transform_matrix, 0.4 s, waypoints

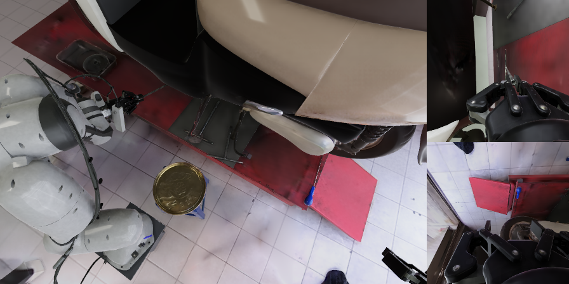R 352 -394 729, 48 0 -88, 2 100 1, 89. L 497 655 480, 90 -22 -37, -38 3 -93, 16. Camera 179 47 1296, 34 20 -92, 52 -86 0
right matrix: -0.877 0.022 0.480 0.352 0.022 1.000 -0.004 -0.394 -0.480 0.007 -0.877 0.729; gripper: 0.089
left matrix: -0.218 -0.376 0.900 0.497 -0.975 0.035 -0.221 0.655 0.052 -0.926 -0.374 0.480; gripper: 0.016

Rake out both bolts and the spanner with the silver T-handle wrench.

left matrix: -0.200 -0.394 0.897 0.497 -0.978 0.019 -0.210 0.661 0.065 -0.919 -0.389 0.488; gripper: 0.000
